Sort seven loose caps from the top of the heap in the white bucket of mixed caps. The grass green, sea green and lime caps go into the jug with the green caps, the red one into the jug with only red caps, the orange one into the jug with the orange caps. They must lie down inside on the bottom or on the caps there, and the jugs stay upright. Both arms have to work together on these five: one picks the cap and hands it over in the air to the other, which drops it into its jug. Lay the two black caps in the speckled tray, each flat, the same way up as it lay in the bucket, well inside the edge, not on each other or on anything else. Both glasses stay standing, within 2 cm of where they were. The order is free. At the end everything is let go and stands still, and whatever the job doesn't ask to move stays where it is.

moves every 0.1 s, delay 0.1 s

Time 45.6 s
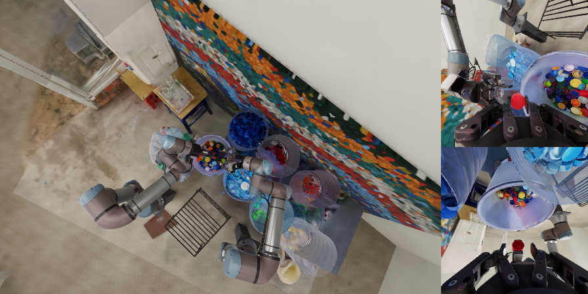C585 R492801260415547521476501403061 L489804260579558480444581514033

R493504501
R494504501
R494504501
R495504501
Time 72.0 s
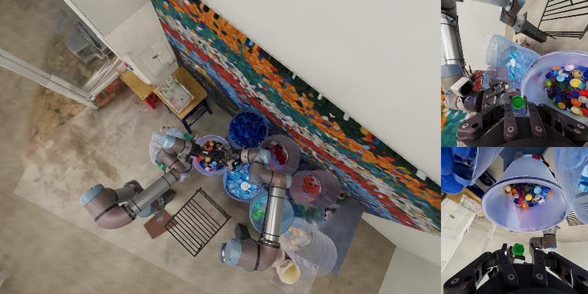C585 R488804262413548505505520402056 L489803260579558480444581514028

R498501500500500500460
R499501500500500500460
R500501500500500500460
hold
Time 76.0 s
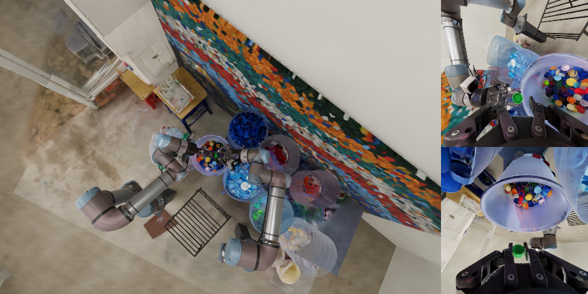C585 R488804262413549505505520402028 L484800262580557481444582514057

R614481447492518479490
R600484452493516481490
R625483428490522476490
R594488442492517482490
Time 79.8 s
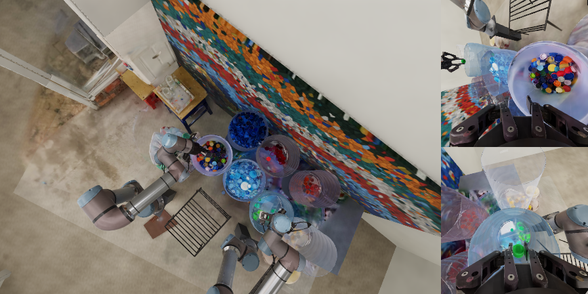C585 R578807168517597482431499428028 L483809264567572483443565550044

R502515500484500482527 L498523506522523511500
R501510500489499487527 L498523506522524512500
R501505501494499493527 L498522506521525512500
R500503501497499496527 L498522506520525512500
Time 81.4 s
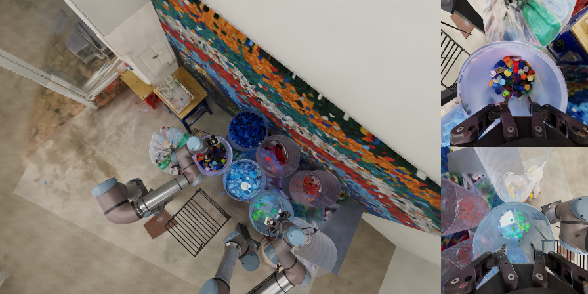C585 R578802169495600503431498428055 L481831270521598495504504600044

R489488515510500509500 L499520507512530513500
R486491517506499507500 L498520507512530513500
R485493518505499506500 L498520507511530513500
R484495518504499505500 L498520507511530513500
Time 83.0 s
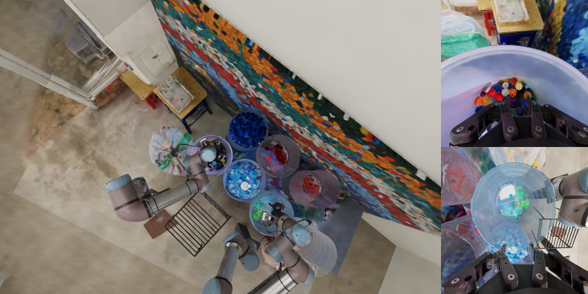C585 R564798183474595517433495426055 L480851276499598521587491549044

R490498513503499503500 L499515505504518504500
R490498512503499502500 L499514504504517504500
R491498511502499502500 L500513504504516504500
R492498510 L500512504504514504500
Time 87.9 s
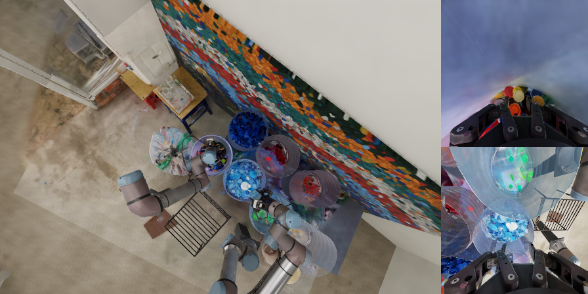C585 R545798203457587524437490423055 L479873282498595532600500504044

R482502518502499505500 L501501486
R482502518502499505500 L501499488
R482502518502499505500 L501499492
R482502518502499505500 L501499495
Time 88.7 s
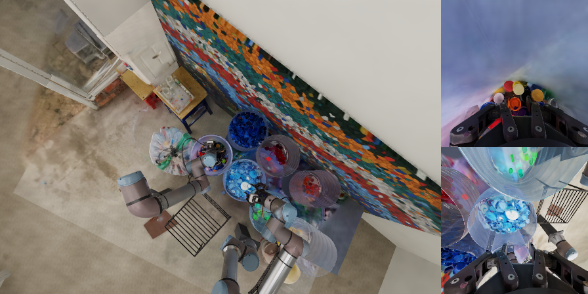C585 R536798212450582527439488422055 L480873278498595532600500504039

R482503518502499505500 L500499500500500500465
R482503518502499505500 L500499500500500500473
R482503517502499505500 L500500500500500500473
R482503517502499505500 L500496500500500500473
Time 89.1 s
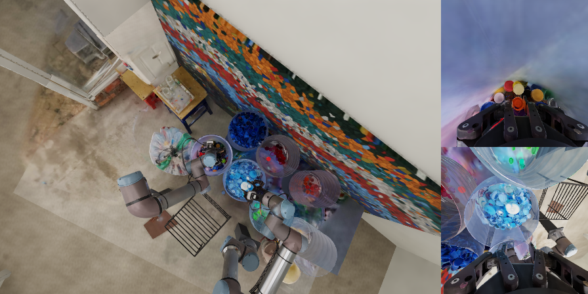C585 R533799216447580528440488421055 L479873278498595532600501504028

R482503517502499505500 L500492500
R482504517502499505500 L501487499499500500490
R482504518502499505500 L501482498498501500490
R482504518502499505500 L502479496497501500490
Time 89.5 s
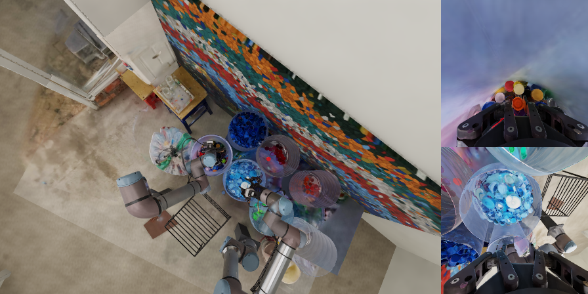C585 R528799221443577529441487420055 L479872278498595532600501504028

R482503518502499505500 L502478495496502500490
R482503518502499505500 L502477495496502500490
R482503518501499505500 L502476495496502500490
R482503518501499505500 L502476495495502500490
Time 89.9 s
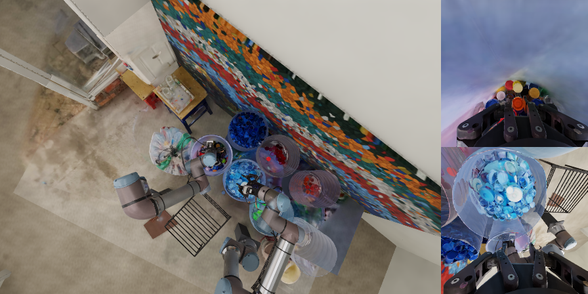C585 R524799224440574530442486420055 L480867277498595530600501503028

R482503517501499505500 L501477495496502500490
R482502517502499505500 L502477494495502499490
R482502518502499505500 L502477494494502499490
R482502518502499505500 L503477494493503498490
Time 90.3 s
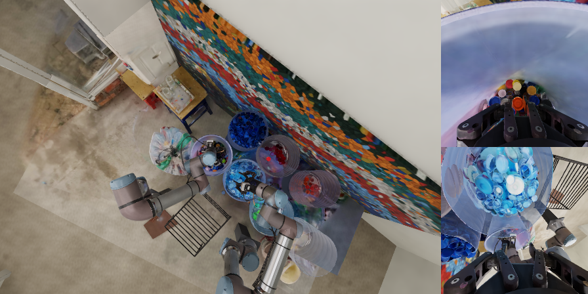C585 R520800229437571531444485419055 L480861275499597526600501501028

R482502518502499505500 L503476494492503498490
R483502518502500504500 L503477494492503497490
R483502518502500504500 L503476494491504495490
R482502518502499504500 L503476494491504493490
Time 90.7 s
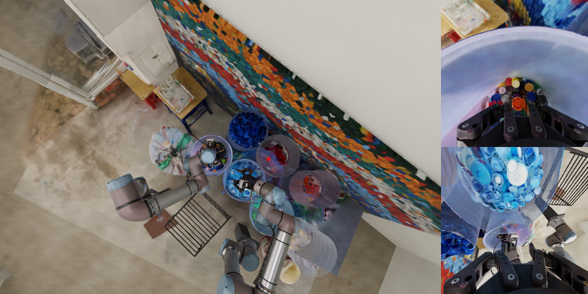C585 R516800233434568532445484418055 L481856274500598521600500499028

R482502518502499505500 L503476494490505492490
R482502518502499505500 L504477494490505491490
R482502518502499505500 L504476494490505490490
R482502518502499505500 L504476494490505489490
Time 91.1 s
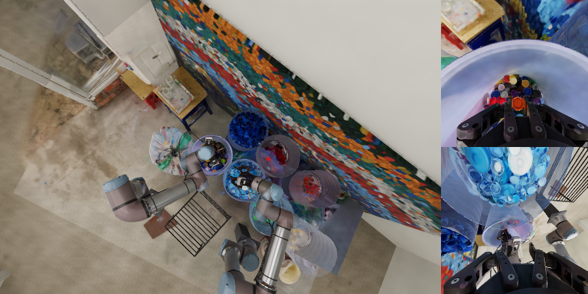C585 R512800237431565532446484418055 L481851272506599513600494496028

R482502518502499505500 L504476494491505488490
R483502517502499505500 L504476494491504488490
R483502517502499505500 L505476494491504487490
R482502518502499505500 L505475494491504486490
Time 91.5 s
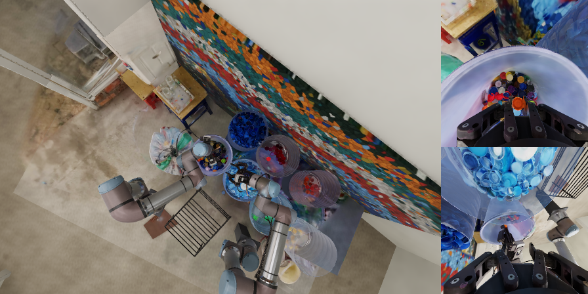C585 R507801242428561533447483417055 L482845270517599503598484493028

R482502518502499505500 L505475494492505486490
R482502518502499505500 L505475494492505486490
R485502515502499504500 L504476494494505486490
R488502512501500503500 L504476494495504486490
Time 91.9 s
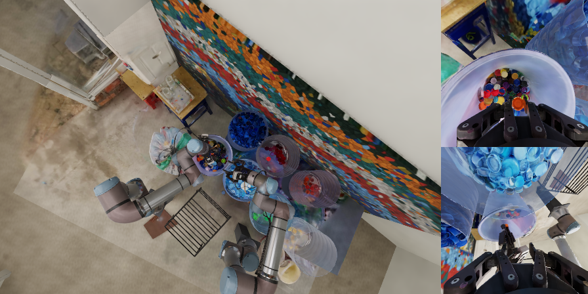C585 R503801246426558534448482416055 L483839269528596495595472491028

R490502509 L503477494496504486490
R492501508501500502500 L504477494497504486490
R493501507 L504476494497504486490
R493501507 L504476494498503486490
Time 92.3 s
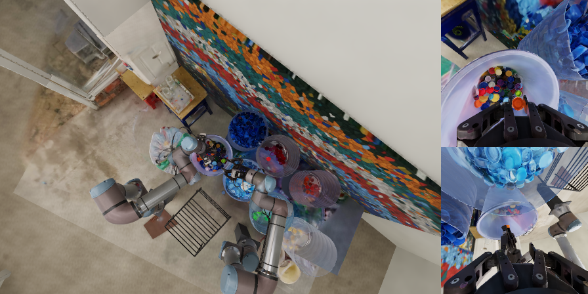C585 R501801248424556534449482416055 L484834267537592491592462489028

R494501506501499502500 L504476495498503486490
R494502506 L503476495498503486490
R493502506 L503476495499503486490
R493502506500500502500 L503476494499503486490
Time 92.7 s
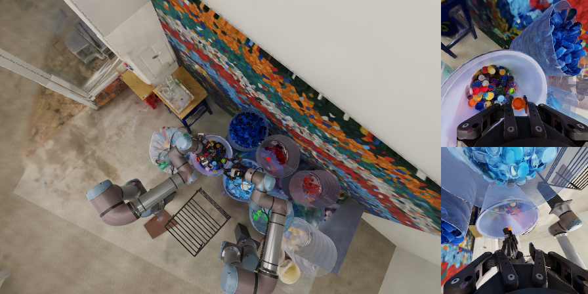C585 R499801250423554534449482416055 L485827266549587488586450487028

R493501506 L503477494499503486490
R494501506500500502500 L504477494499503486490
R494501506 L504476494499503486490
R494501507501499502500 L504476495499503486490
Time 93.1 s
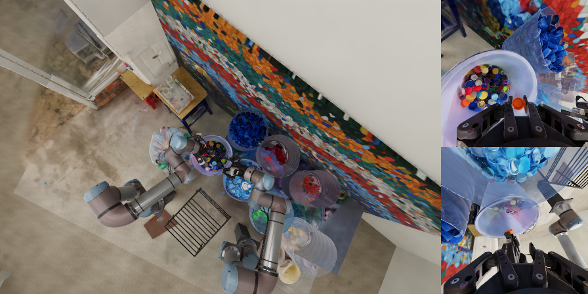C585 R498801251423553535450482415055 L486821264558580486579440486028

R494502506 L503477495499502487490
R494502506 L503478495499502488490
R495502505 L502482496499502490490
R495501504500500502500 L502484496499501491490
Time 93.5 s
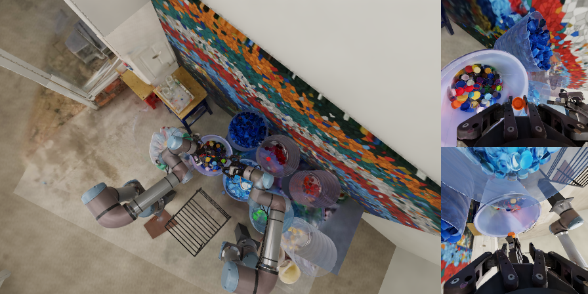C585 R497801253422552534450482415055 L487816263566573484572432485028

R495501504 L502485497499501492490
R496501504 L502486497499501493490
R496501504 L502486497499500493490
R496501504 L501487497499500494490
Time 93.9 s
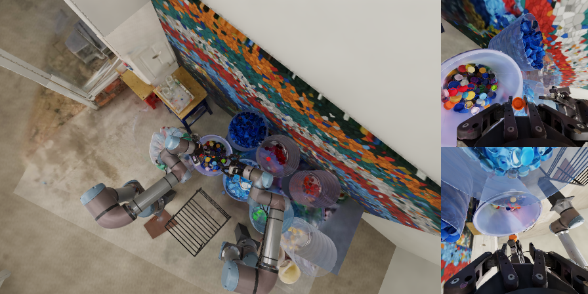C585 R496801254421551535451482415055 L487812262571569483567427485028

R496501503501500501500 L501488497499500494490
R497501503 L501489498499500495490
R497502503 L501491498499500495490
R497502502 L501492498499500496490
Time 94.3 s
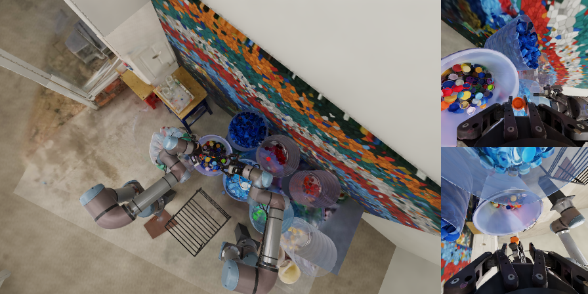C585 R495801255421550535451482415055 L488809261574565482563424485028

R497503502 L501493498499500496490
R497503501 L501493499499500496490
R497503501 L501494499499501497490
R498502501 L501494499
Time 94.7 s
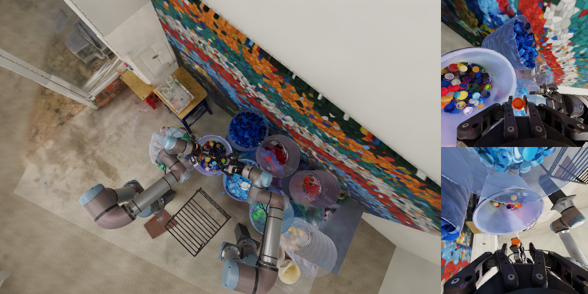C585 R494801255421550535451482415055 L488807261576562481561422486028

R498502501 L501495499500500498490
R498502501 L501495500500500498490
R498502501 L501495500
R498501501 L501495500500500497490
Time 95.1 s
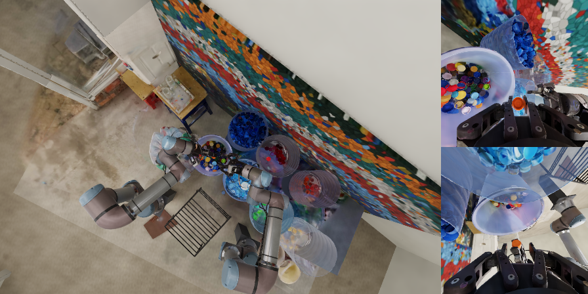C585 R494802255421550535451482415055 L488806260577561481559421486028

R499501501500499501500 L500496500
R499501502 L500497499
R499500502 L500497499
R498500502 L500497499499500498490
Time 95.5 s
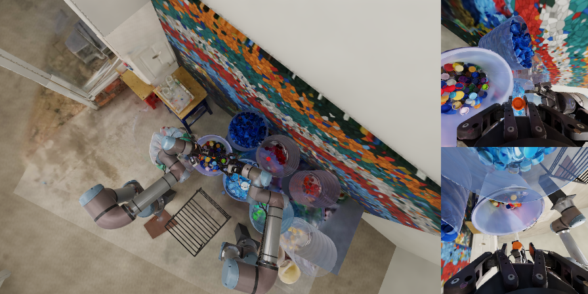C585 R493802256420550535451482415055 L488805260578559481558420486028

R498500502 L500496499
R497500502500500501500 L500496499
R497500503 L501496500
R498500502 L500497500
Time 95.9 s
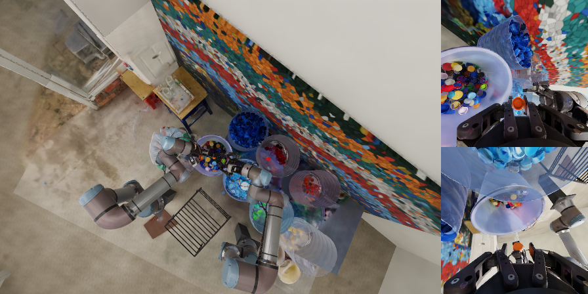C585 R493802256420549534452481414055 L488804260579558480557419486028

hold
hold
hold
hold
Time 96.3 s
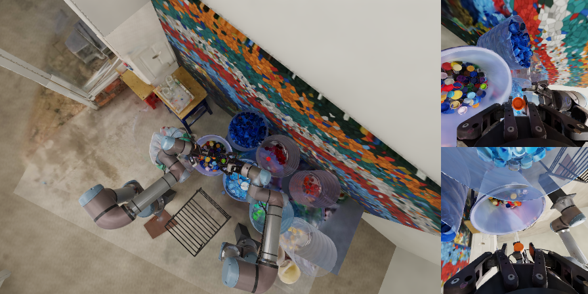C585 R492802257420549535452481414055 L488803260579558480557419487028

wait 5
R498500501
R495500502
R493500502
R491501503
R491502503
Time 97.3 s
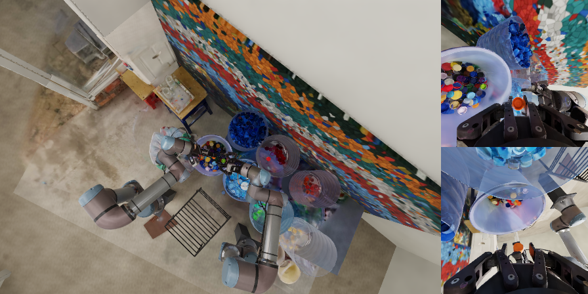C585 R492802257420549535452481414055 L488803260579558480556419487028

R493502503
R494502503
R495503503
R495503503
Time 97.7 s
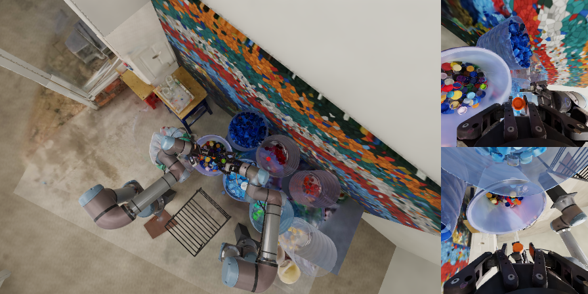C585 R490802257420548535452481414055 L488803260579558480556419487028

R495503503
R495503502
R496503502
R496503502
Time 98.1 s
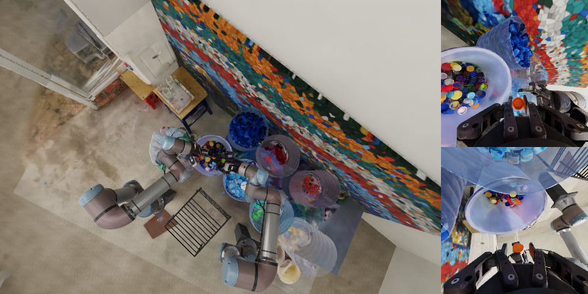C585 R489803258420548535452481414055 L488803260579558480556419487028

R496503502
R496504502
R496503502
R497503502
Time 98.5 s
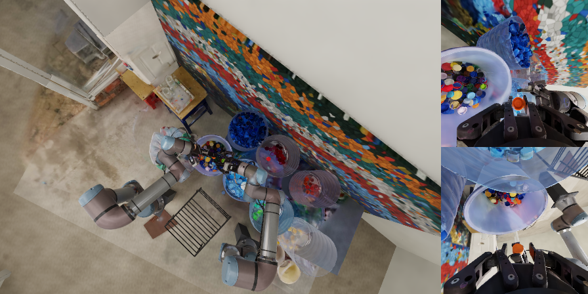C585 R488803258420548535452481414055 L488803260579558480556419487028

R497503502
R497503502
R497503502
R496503502
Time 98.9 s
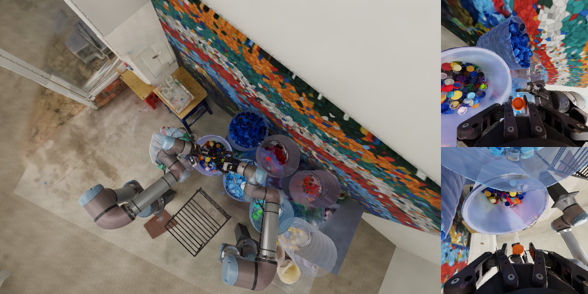C585 R487804259420548535452481414055 L488803260579558480556419487028

R497503502
R498502501500500500460
R499502501500500500460
R499501501500500500460
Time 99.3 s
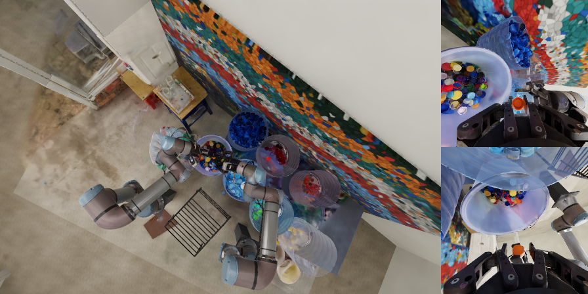C585 R486804259420548535452481414055 L488803260579558480556419487028

hold
R500501500500500500460
R500501500500500500473
R500501500500500500473
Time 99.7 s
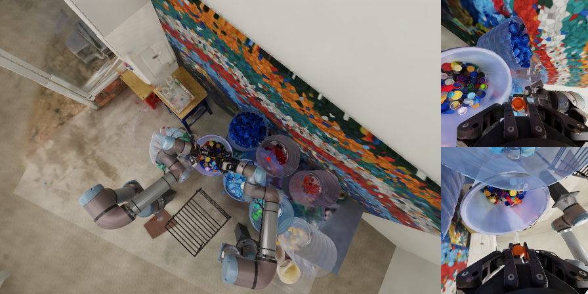C585 R486804259420548535452481414028 L488803260579558481557419487028

R500500500500500500473
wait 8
L500500499500500499527
L500500499500500499527
L500499500500500499527
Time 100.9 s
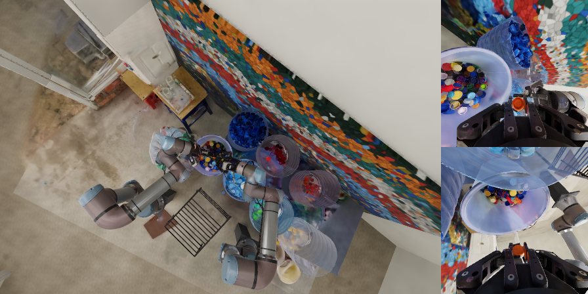C585 R486804259420548535452481414028 L488803260579558481556419487028

L500499500500500499527
L495496501500500500526
L490493503500500500510
L486490504
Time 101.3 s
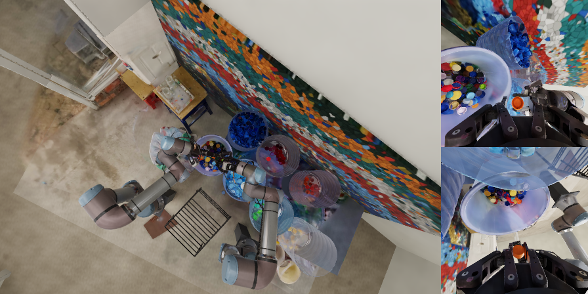C585 R486804259420548535452481414028 L488803260579557480556418487055

L483487505
L487489504
L491492503
L495494502
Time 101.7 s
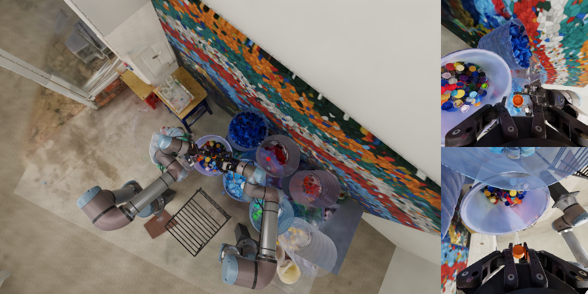C585 R486804259420548535452481414028 L485801261579558480556418487054

L497496501
L498497501
L499498501
hold
